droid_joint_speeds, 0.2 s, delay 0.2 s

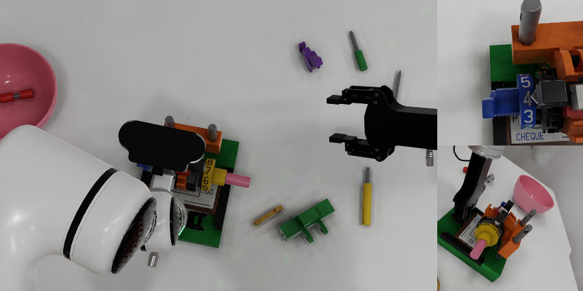R joints 67 76 -57 63 -97 -74 -22, 394 -170 173, 36 77 -53, 80 4 59, 46. L joints -115 -114 40 -80 -28 4 13, 321 47 35, 22 -8 -97, -31 -95 1, 14. Camera 102 9 1035, 30 -3 -95, -9 -100 0

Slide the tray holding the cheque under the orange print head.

[0.00, 0.00, 0.00, 0.00, 0.00, 0.00, 0.00, 0.28, 0.00, 0.00, 0.01, 0.02, 0.00, -0.01, 0.00, 0.83]
